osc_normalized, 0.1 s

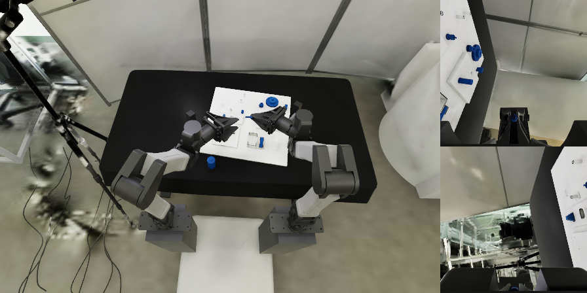R 365 -85 187, 64 76 -10, -15 0 -99, 9. L 327 -16 192, 70 -71 -11, 15 0 99, 44. Camera -175 28 955, 47 2 -88, 2 -100 -1

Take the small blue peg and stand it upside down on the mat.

[0.000, 0.000, 0.000, 0.000, 0.000, 0.000, 1.00, 0.031, -0.028, 0.002, 0.000, -0.006, -0.001, -0.19]
